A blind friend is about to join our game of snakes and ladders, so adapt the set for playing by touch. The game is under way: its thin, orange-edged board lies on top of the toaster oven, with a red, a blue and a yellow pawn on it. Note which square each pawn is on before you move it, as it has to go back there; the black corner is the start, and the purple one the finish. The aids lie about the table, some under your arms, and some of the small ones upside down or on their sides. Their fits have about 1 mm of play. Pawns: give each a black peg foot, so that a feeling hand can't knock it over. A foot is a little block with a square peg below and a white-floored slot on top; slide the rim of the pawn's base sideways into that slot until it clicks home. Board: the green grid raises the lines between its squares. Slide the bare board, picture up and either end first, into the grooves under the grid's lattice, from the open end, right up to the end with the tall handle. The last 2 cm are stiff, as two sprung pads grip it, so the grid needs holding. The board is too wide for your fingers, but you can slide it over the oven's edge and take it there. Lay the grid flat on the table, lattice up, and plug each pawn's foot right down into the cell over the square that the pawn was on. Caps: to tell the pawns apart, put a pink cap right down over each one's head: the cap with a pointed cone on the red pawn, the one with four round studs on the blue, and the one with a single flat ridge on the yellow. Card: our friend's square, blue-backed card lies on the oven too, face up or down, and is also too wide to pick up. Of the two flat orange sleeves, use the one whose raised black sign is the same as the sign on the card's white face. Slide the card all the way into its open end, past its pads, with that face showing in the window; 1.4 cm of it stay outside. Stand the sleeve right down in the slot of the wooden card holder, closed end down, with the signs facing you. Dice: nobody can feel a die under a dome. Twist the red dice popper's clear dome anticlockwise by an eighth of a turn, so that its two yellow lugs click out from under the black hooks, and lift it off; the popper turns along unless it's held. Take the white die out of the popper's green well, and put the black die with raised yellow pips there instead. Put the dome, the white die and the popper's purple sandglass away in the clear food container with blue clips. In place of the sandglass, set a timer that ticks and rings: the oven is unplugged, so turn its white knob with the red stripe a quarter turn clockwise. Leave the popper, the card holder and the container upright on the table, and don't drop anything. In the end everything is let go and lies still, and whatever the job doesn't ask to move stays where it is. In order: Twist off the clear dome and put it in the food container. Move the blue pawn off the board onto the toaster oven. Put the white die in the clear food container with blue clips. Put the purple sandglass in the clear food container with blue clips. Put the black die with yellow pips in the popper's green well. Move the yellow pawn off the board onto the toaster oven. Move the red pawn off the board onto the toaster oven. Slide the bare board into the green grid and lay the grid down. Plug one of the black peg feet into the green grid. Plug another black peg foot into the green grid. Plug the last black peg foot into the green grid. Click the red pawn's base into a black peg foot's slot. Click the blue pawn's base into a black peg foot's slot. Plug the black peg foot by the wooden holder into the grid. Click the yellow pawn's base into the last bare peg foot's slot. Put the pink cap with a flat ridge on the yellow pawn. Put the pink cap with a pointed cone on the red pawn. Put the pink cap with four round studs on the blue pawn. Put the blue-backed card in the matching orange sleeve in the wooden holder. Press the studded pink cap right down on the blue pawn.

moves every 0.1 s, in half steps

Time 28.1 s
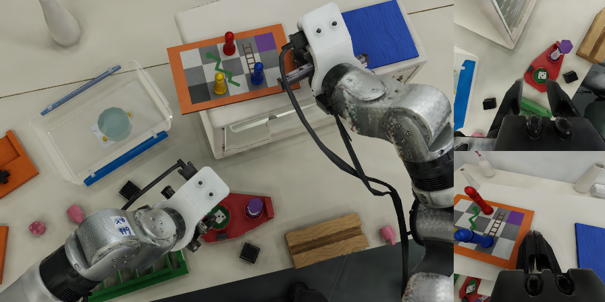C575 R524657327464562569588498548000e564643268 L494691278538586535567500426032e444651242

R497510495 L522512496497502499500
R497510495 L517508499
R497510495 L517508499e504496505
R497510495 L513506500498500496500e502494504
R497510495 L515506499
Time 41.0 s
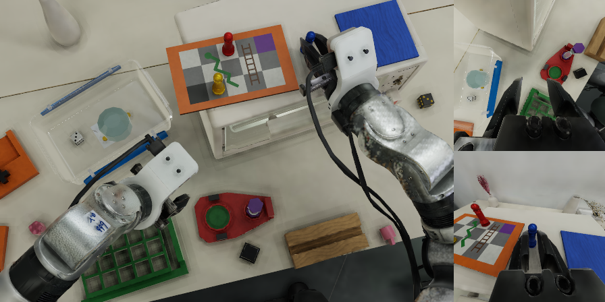C575 R528654329457528586589499545010e572656260 L485682284539585535564502423036e441643240

L561494480499542503500
L563494479496542502500
L564496481496540502500
L559496485497536499500
L547498491499526498500
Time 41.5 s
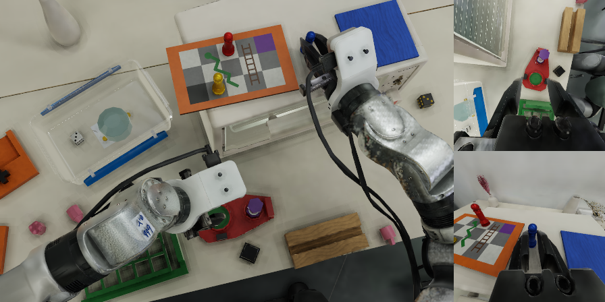C575 R528654329457528586589499545010e572656260 L498682278546587517536499407036e447641246

L538500502501518497500
L535502508503514496500
L530502512503510496500
L524500513503508496500
L519498513503506496500
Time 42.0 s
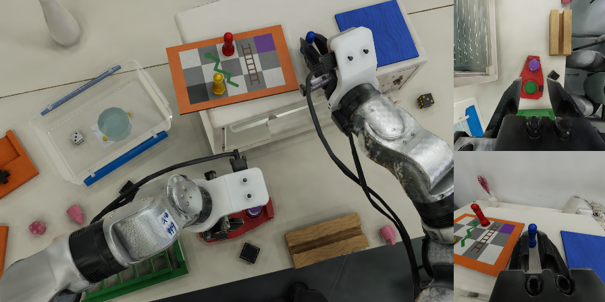C575 R528654329457528586589499545010e572656260 L505685277548587510525497403036e451642250

L518496514505504496500
L519496513505504496500
L519496513505504496500
L517496512504504498500
L510492513
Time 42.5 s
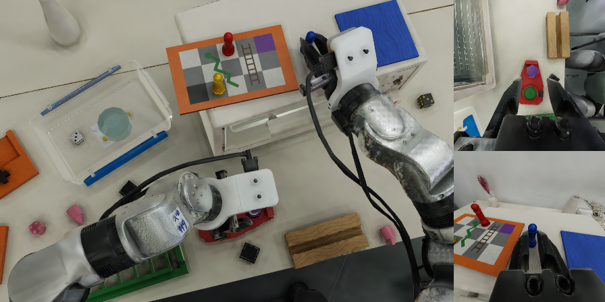C575 R528654329457528586589499545010e572656260 L508686277549587508520497402036e453642251

L506490513
L503490512
L503490512505498496500
L503490512505498496500
L503490512505498496500
L502492510
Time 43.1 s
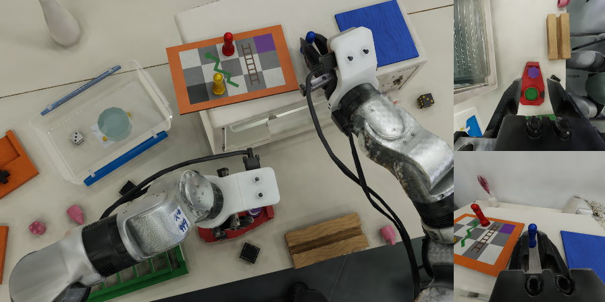C575 R528654329457528586589499545010e572656260 L508685278550586509520498402036e453642251

L503494505
hold
hold
hold
hold
L507524501
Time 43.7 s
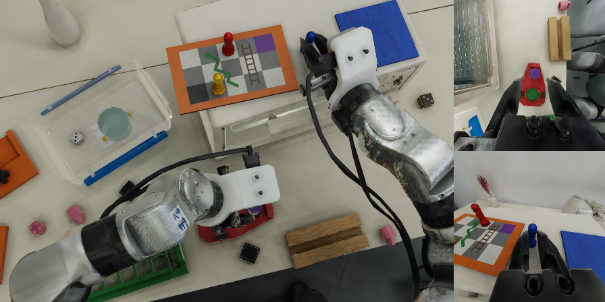C575 R528654329457528586589499545010e572656260 L509685279550586509521498402036e453643251

R500498500 L514546502498502501500
R500498500500500500519 L518552505
R500498500500500500519 L517546508
R501496502501500502515 L510526506
R501478506507502506500 L504512503
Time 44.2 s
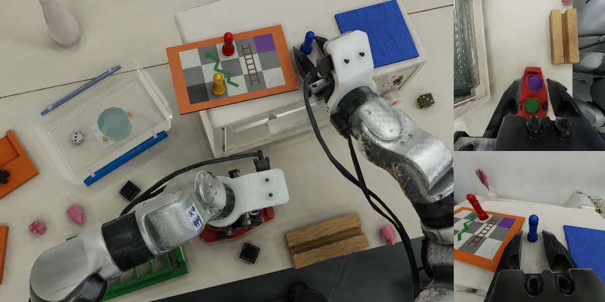C575 R528656328457532584589498546028e572656259 L512693279550586508520497402036e456648252

R509464487506502504500 L496504502503500501463
R520454466 L498502501503502501463
R535450452 L498502501501502502477
R548452451 L499502498500502500480
R548454457502498499500 L497502499500500500480
